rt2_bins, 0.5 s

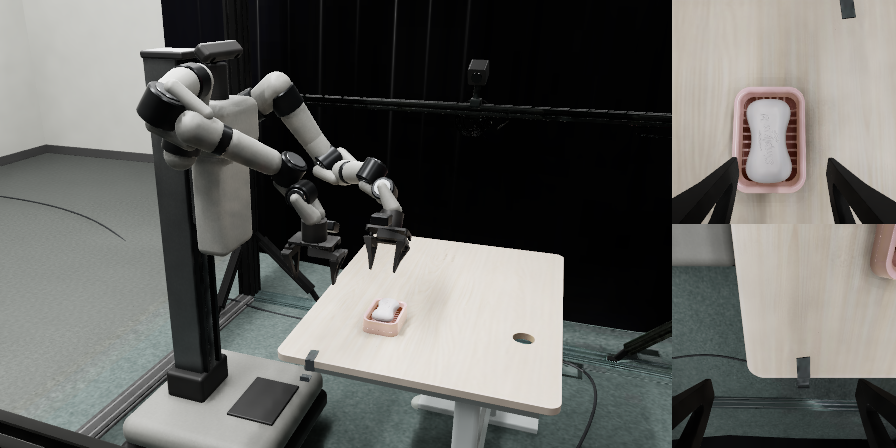R 350 -243 147, 0 -1 -100, 100 0 0, 88. L 471 -112 135, 1 -59 -81, -100 0 -1, 55. Camera 817 -1391 724, -32 88 -34, 94 34 0

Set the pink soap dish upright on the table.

0 128 128 128 128 128 128 0 125 131 134 129 128 129 27
